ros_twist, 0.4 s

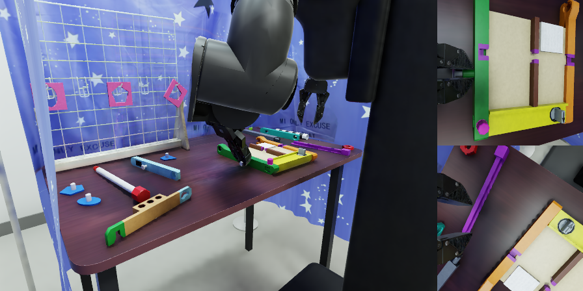R 203 -245 114, 13 0 -99, 80 59 10, 43. L 203 79 26, -1 -50 -87, -100 1 0, 15. Camera -332 594 281, 76 -59 -27, -61 -79 -1

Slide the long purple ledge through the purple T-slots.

right_twist: {linear: {x: -0.108, y: -0.045, z: -0.037}, angular: {x: 0.15, y: 0.09, z: -1.76}}
right_gripper: {position: 0.043}
left_twist: {linear: {x: 0.000, y: 0.000, z: 0.000}, angular: {x: 0.00, y: 0.00, z: 0.00}}
left_gripper: {position: 0.000}
